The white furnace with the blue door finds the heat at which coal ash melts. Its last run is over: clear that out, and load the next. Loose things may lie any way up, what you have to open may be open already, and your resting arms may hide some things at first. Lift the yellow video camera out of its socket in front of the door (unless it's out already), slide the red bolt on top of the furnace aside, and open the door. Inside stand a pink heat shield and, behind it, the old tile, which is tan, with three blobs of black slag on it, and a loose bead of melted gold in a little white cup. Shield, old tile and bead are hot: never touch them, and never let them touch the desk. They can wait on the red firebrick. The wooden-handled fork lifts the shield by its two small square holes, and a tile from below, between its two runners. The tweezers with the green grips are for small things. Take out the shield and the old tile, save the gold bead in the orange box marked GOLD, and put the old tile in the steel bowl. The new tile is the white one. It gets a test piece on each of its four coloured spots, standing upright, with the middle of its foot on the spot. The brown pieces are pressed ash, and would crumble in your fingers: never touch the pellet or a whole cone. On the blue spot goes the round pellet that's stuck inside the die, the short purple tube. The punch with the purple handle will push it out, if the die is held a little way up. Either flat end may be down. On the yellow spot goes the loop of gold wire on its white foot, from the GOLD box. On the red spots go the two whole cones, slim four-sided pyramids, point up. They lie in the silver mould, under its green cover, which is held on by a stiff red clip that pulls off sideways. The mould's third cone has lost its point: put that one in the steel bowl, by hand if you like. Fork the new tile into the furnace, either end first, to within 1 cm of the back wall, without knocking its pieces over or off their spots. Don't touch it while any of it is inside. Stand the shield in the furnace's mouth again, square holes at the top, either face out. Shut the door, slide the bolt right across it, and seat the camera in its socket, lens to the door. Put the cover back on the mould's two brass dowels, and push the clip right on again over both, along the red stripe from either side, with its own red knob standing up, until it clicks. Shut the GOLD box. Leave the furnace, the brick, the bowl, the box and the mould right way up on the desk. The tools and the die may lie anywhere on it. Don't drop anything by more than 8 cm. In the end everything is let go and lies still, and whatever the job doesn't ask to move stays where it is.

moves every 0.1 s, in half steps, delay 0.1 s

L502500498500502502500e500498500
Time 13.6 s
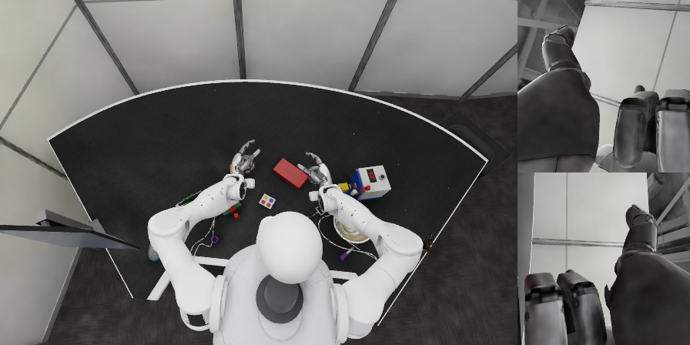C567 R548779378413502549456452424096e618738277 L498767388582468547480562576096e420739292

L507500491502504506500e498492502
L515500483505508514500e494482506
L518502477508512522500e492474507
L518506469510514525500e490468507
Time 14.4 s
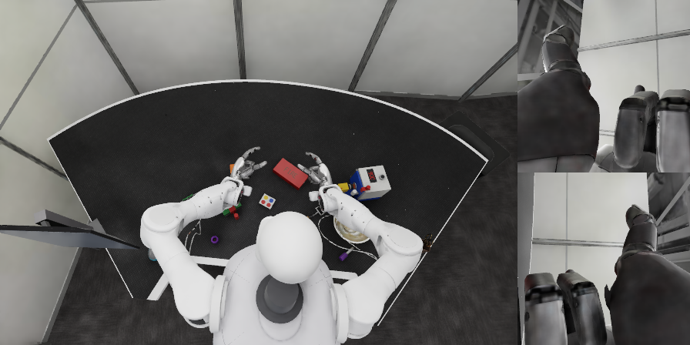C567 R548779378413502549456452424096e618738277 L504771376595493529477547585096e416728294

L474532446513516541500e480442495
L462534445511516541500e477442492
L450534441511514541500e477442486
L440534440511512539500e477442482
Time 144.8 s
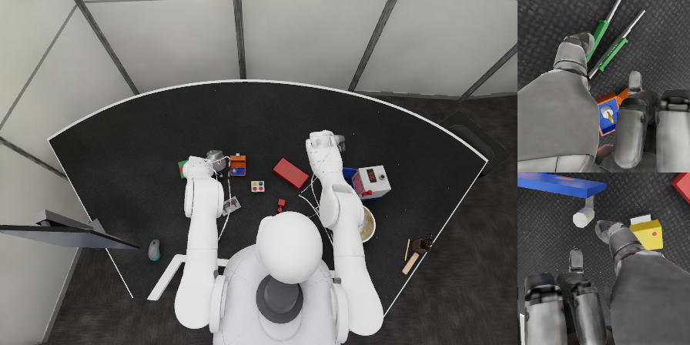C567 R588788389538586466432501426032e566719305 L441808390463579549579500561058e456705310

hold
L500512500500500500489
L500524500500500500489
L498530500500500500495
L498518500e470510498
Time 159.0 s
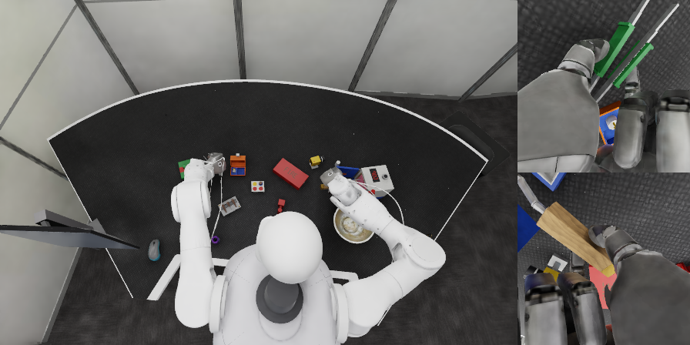C567 R582796356533594507517502401019e627728269 L441815390463579549579500561028e446710310

R545498507504504494490
R536498505502504494490
R522494504
R516488503
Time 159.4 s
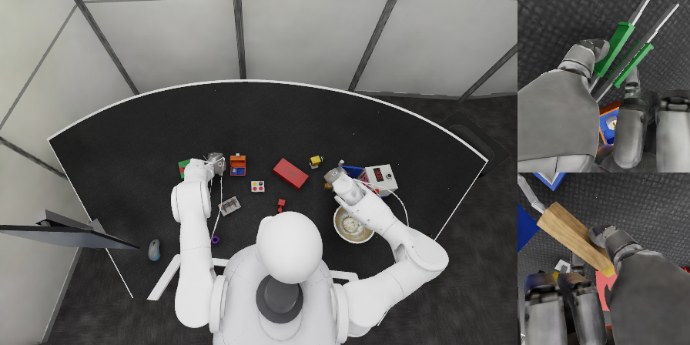C567 R587796356533594507517502401019e628727268 L441815390463579549579500561028e446710310

R504490502
R492498499
R484500499
R480500497
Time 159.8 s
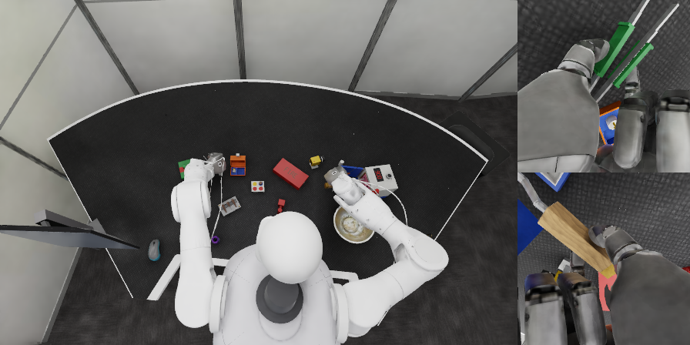C567 R586795356536593507515502401019e628727269 L441815390463579549579500561028e446710310

R478500498
R480500497
R484500497
R486500497
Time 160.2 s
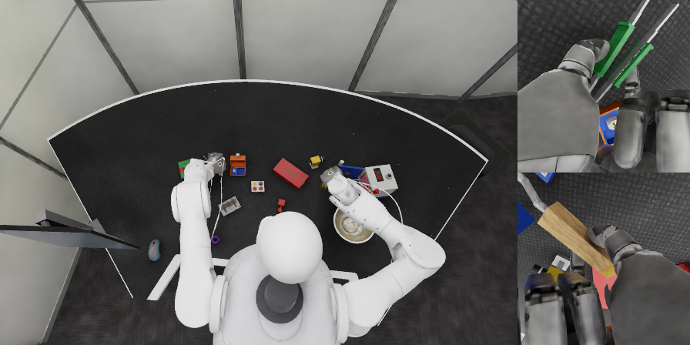C567 R582795356536593507515502401019e627728270 L441815390463579549579500561028e446710310

R486500499
R486500499
R488500499
R490500499
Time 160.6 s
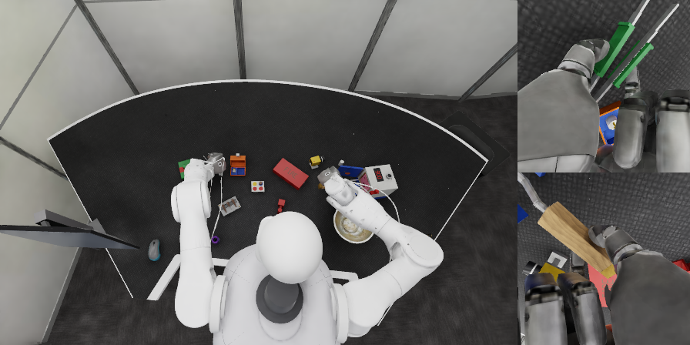C567 R579795356536593507515502401019e626729271 L441815390463579549579500561028e446710310

R490500499
R492500499
R494500498
R492502499
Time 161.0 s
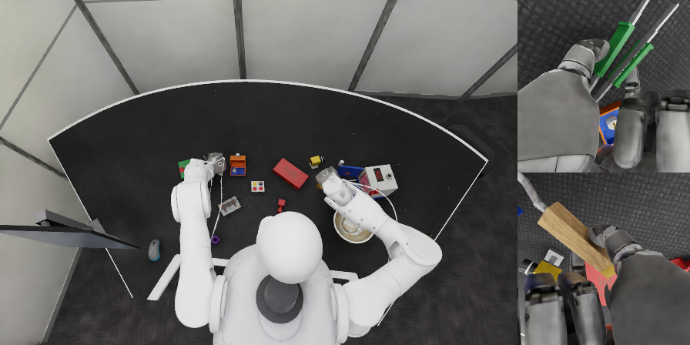C567 R577795355536593507515502401019e625729272 L441815390463579549579500561028e446710310

R492502499
R492500499
R492500501
R492500501
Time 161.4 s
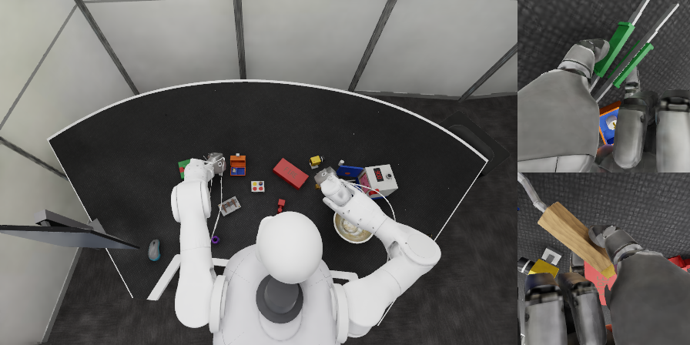C567 R576795355536593507515502401019e625730273 L441815390463579549579500561028e446710310

R494500498
R494500498
R492500499
R492500499
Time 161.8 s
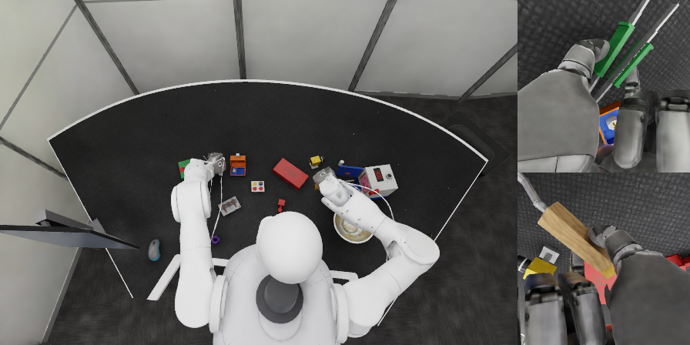C567 R574795355536593507515502401019e624730273 L441815390463579549579500561028e446710310

R496500500e498512498
Re500510496
hold
hold
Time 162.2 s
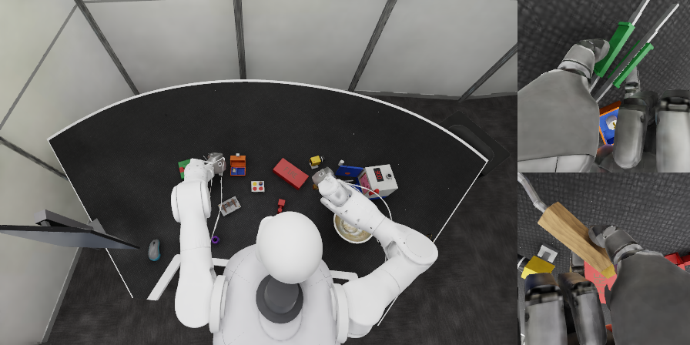C567 R573795355536593507515502401019e624732273 L441815390463579549579500561028e446710310

hold
hold
hold
R446478500500490502490e486492523
R355440492502468500490e459468565
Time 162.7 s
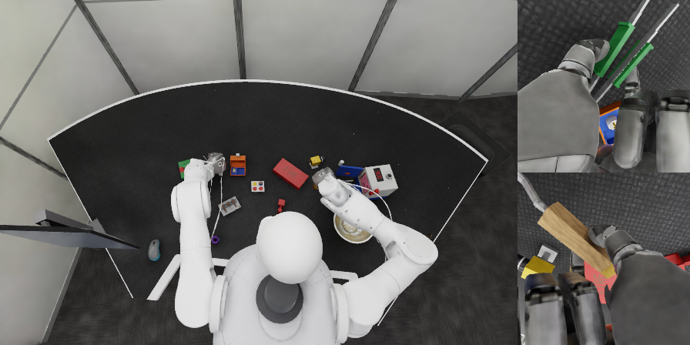C567 R569793355535593508518502402019e622730276 L441815390463579549579500561028e446710310

R347432487502462496490e451458572
R429464491502482496490e474478534
R488494497
hold
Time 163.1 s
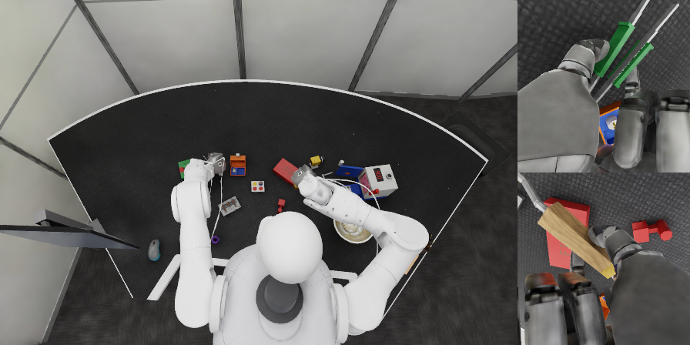C567 R550784353535593515533502406019e616726284 L441815390463579549579500561028e446710310

hold
hold
R488504501500494500490e496500504
R460514503502476502490e489496513
R430524501506456504490e479494522
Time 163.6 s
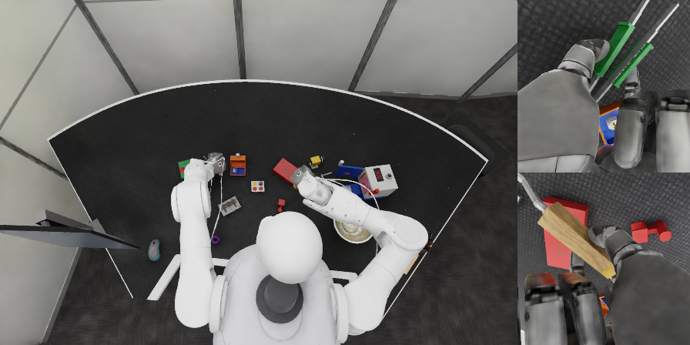C567 R547786353534593516538503407019e615726285 L441815390463579549579500561028e446710310

R417532494506444500490e472492526
R423536483504438494490e468490528
R440532480501444490490e472492524
R467522484499464492490e481494515
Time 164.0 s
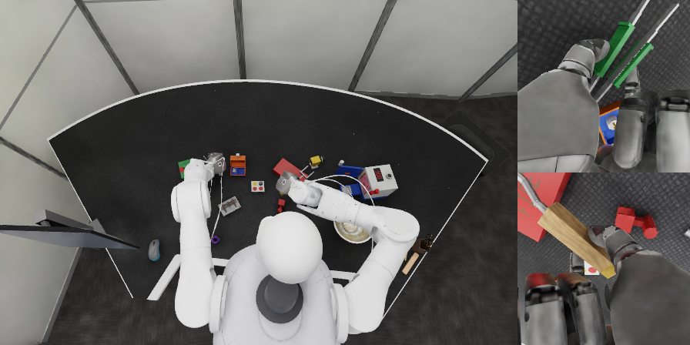C567 R530794351525591533575503434019e610724290 L441815390463579549579500561028e446710310

R487508493500486496490e492498507
hold
hold
hold
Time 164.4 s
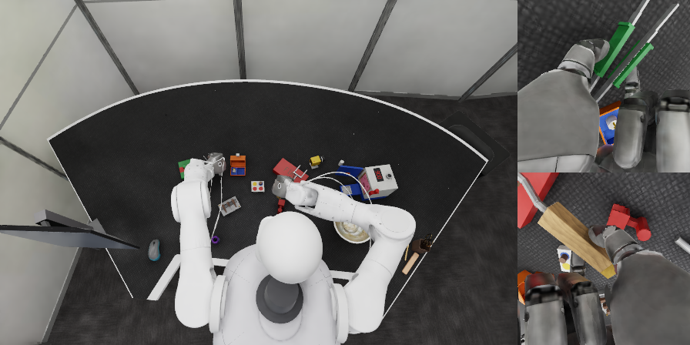C567 R529794350525591534579501439019e608723291 L441815390463579549579500561028e446710310

hold
R500494502500498502490
R502488502
R502502502
R500520500e493486509
R500528500e489486511
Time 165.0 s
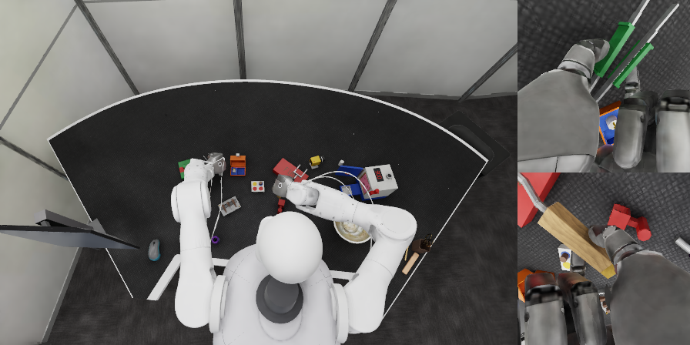C567 R529795350524591534579502439019e609723291 L441815390463579549579500561028e446710310

R498516502
R498510500
R500506500
R500506500
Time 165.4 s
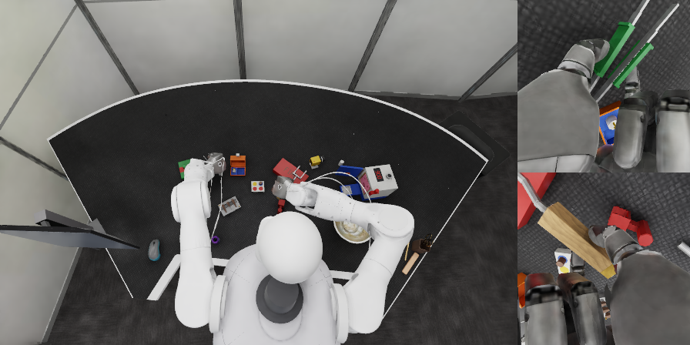C567 R529798350524591534580502439018e607721292 L441815390463579549579500561028e446710310

R491504493e492484507
R485502483e491482509
R482498479
R489500485
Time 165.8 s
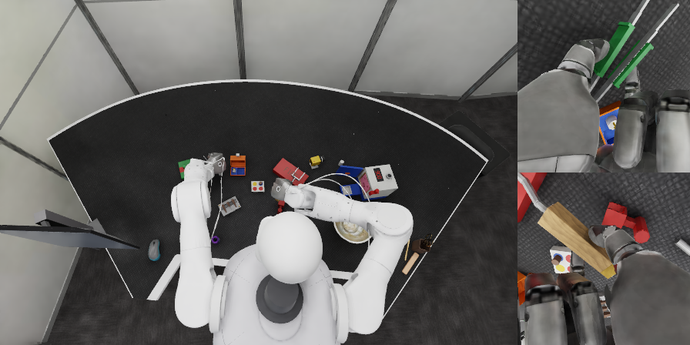C567 R527799348524591534580502439018e606720293 L441815390463579549579500561028e446710310

R489500487
R485500483
R485500483
R487500485
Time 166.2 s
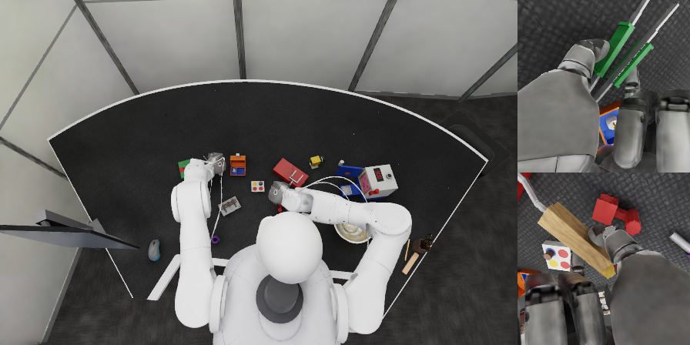C567 R524799344524591534580502439018e605720294 L441815390463579549579500561028e446710310

R489500485
R489500487
R491500489e494492504
R491500489e494492504
